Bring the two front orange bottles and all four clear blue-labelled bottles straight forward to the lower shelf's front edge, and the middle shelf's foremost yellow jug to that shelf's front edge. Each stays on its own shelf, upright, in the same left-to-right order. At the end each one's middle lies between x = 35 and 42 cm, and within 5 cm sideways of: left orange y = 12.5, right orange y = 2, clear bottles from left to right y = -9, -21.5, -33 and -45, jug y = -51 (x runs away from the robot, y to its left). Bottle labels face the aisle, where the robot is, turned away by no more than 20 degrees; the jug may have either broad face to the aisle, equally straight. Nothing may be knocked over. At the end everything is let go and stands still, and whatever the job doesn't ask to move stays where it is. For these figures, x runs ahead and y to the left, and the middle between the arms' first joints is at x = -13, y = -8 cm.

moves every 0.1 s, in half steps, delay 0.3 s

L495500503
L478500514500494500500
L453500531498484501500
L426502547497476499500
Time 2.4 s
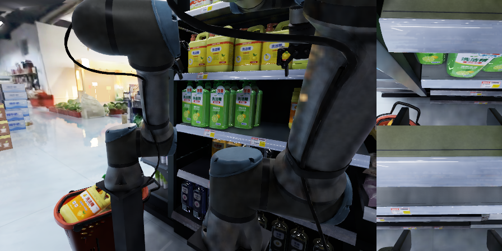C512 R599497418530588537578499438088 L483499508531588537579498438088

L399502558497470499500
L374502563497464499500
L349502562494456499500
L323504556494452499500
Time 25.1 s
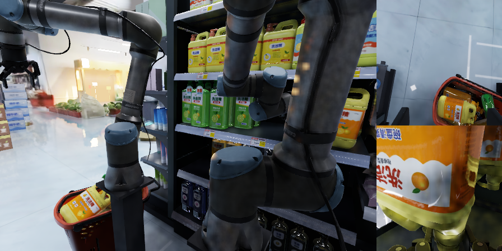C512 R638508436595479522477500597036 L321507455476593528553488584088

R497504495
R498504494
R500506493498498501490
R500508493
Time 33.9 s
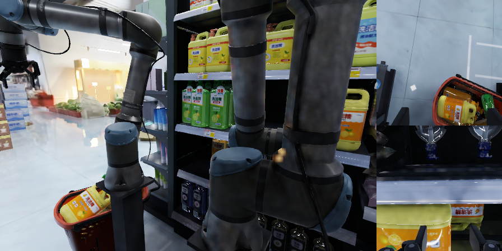C512 R618557419562488577422499562054 L321507455476593528553488584088

R493528497498490501500
R493530497498490501500
R496530501500492500500
R497532502499494498500
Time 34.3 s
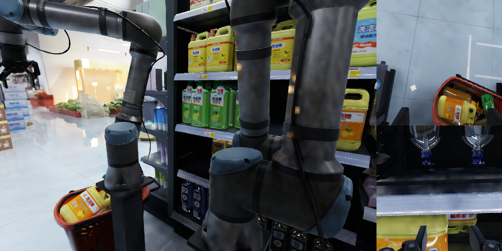C512 R616562418558489581418499558054 L321507455476593528553488584088

R498530501499494498500
R498530501497494499500
R498524501500494500500
R501524504
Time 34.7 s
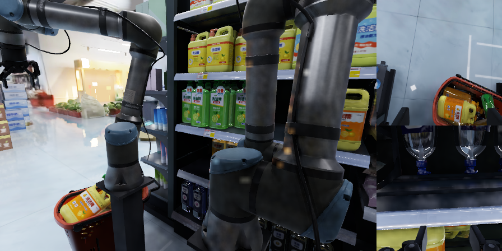C512 R616568418554489584416500554054 L321507455476593528553488584088

R502526506500496500500
R503530508
R503530505498496501500
R503530505498496501500
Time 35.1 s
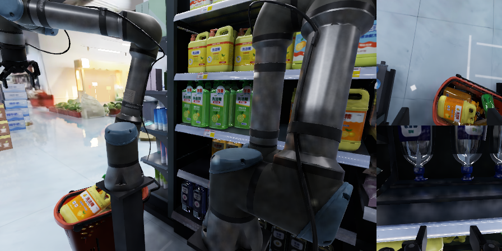C512 R616573418552490585415499552054 L321507455476593528553488584088

R503526505
R502518506500496500500
R503518505
R504516507
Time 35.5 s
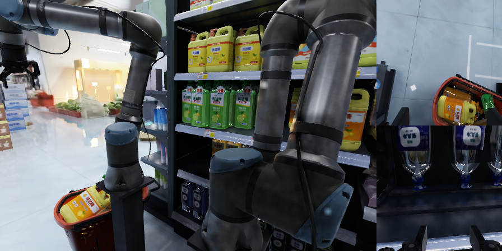C512 R616580419550491586413499550054 L321507455476593528553488584088

R504520507
R504516507499498498500
R503516505
R503512505
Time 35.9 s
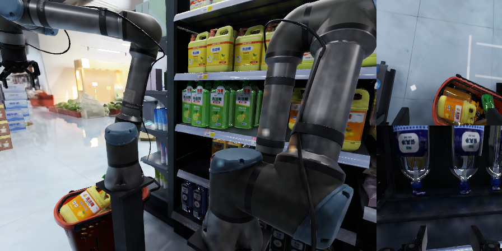C512 R617583419549491587413499549054 L321507455476593528553488584088

R503512505
R503510505
R502510503
R501508504
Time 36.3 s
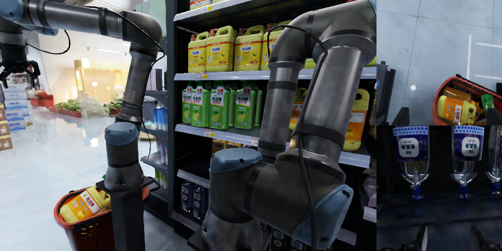C512 R617585420548492587412500548054 L321507455476593528553488584088

R502508506
R502506506500498500500
R502506503
R502504503
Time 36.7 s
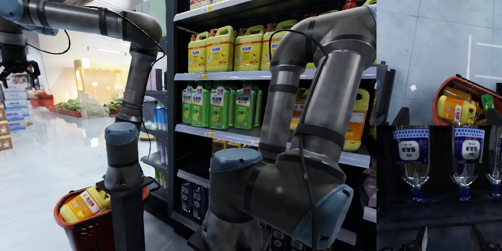C512 R617587420548492587412500548054 L321507455476593528553488584088

R502504503
R502504503
R501504502
R502504503
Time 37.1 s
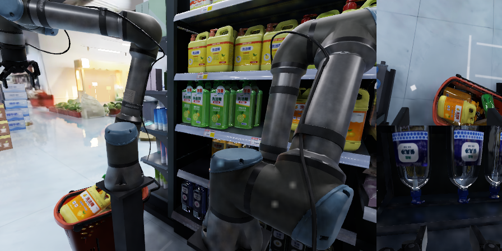C512 R618588421548492588412500548054 L321507455476593528553488584088

R502504503
R502506503
R502504503
R501504504
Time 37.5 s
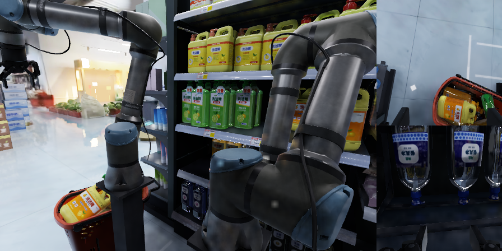C512 R618589421548492588412500548054 L321507455476593528553488584088

R501504504500498500500
R499504503
hold
hold
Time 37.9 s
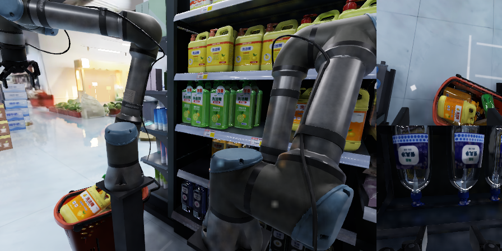C512 R618590421547492588412500548054 L321507455476593528553488584088

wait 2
R511498509502502499500
R518496517503504498500
R524494522505506497500
R524494522505506497500
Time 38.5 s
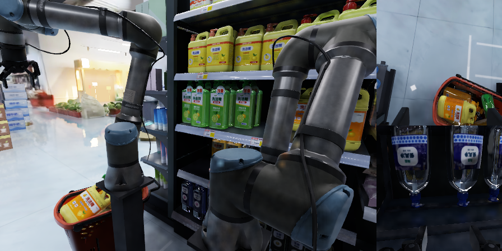C512 R619590422548491588412500548054 L321507455476593528553488584088

R524494522505506497500
R524496522505506497500
R522496522505506497500
R523496520505506497500
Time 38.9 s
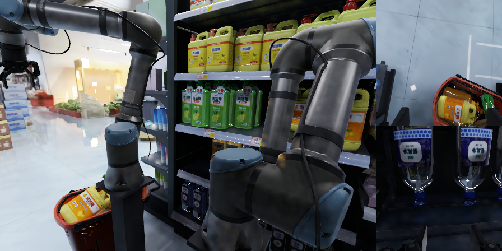C512 R623589425550488586414500551054 L321507455476593528553488584088

R522494522505506497500
R524494522505506497500
R523494523507506496500
R524494522507506496500
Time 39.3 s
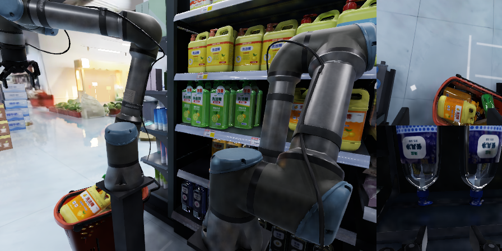C512 R628588430554484583416500555054 L321507455476593528553488584088

R523496523505504497500
R523494520505504497500
R523496520504506495500
R523494520504506495500
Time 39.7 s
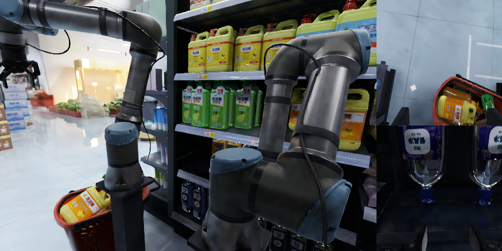C512 R632587434556480580418500557054 L321507455476593528553488584088

R523494523503506498500
R523494523503506498500
R523494523505506497500
R524494522504506495500
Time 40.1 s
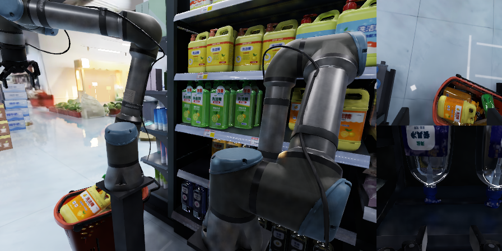C512 R637586437559476577420500560054 L321507455476593528553488584088

R523496520505506497500
R522494522505506497500
R522496522505506497500
R523494523504506495500
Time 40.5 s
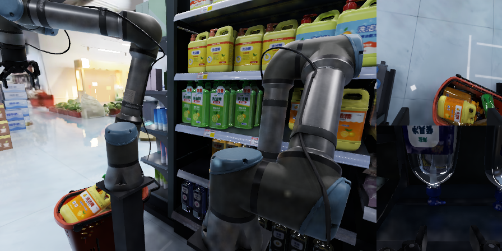C512 R641585441561473575423500563054 L321507455476593528553488584088

R524496522504506495500
R524496522503506498500
R522496522503506498500
R519494521503504498500
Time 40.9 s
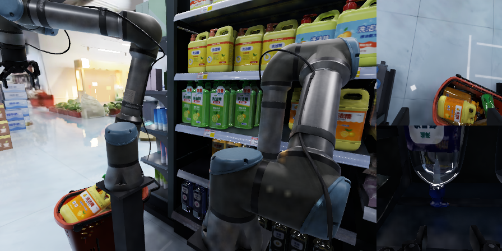C512 R645584444563469571425501566054 L321507455476593528553488584088

R514494514502504496500
R513498513
R512500511502504499500
R514498514
